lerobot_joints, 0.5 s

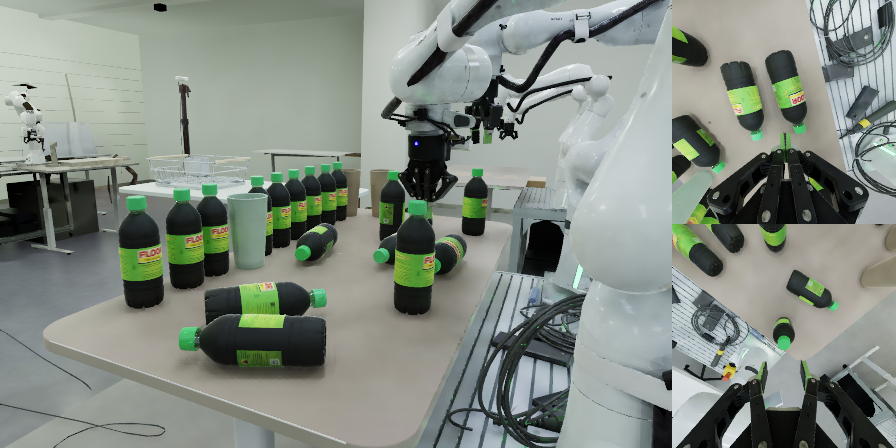R joints 15 -48 -5 -142 -6 93 -29, 292 -381 270, -1 -2 -100, 67 -74 1, 55. L joints -18 -11 -27 -134 -11 126 70, 328 44 134, -2 -9 -100, -95 31 -1, 2. Camera 98 962 315, 42 -88 -22, -90 -43 1
{"right_j1.pos": 15.2, "right_j2.pos": -47.6, "right_j3.pos": -4.7, "right_j4.pos": -142.4, "right_j5.pos": -5.8, "right_j6.pos": 92.9, "right_j7.pos": -29.2, "right_grip.pos": 63, "left_j1.pos": -18.3, "left_j2.pos": -11.1, "left_j3.pos": -27.3, "left_j4.pos": -133.8, "left_j5.pos": -10.9, "left_j6.pos": 125.7, "left_j7.pos": 69.8, "left_grip.pos": 3}

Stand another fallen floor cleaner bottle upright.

{"right_j1.pos": 15.2, "right_j2.pos": -47.6, "right_j3.pos": -4.7, "right_j4.pos": -142.4, "right_j5.pos": -5.8, "right_j6.pos": 92.9, "right_j7.pos": -29.2, "right_grip.pos": 63, "left_j1.pos": -18.1, "left_j2.pos": -17.4, "left_j3.pos": -26.7, "left_j4.pos": -142.7, "left_j5.pos": -14.1, "left_j6.pos": 128.7, "left_j7.pos": 63.6, "left_grip.pos": 64}
